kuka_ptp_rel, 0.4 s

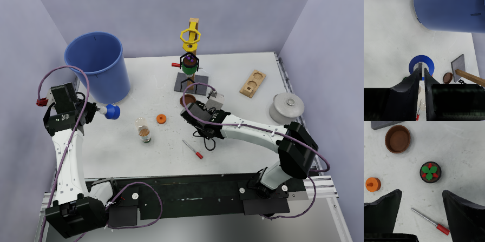R joints 53 91 62 -34 42 68, 287 -73 126, 74 -13 -66, -35 -91 -22, 69. L joints 12 61 63 -46 -2 -53, 293 350 243, 69 21 -70, 70 -46 55, 6. Camera -158 35 957, 47 -2 -88, -5 -100 0

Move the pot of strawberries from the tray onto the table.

R: PTP_REL {A1 0.79, A2 -6.98, A3 -5.47, A4 7.84, A5 -0.67, A6 0.40}
R: GRIP(64.4)
L: PTP_REL {A1 -4.94, A2 -2.04, A3 -1.12, A4 3.32, A5 3.48, A6 -8.33}
L: GRIP(0.0)
